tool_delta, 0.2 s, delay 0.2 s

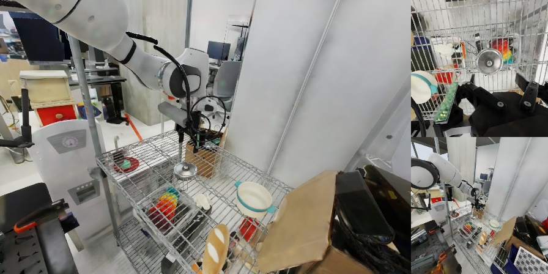R -24 370 559, 0 100 0, -70 0 71, 87. Camera 512, 6 49 87, 99 -12 0

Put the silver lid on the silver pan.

R504499497500500499501
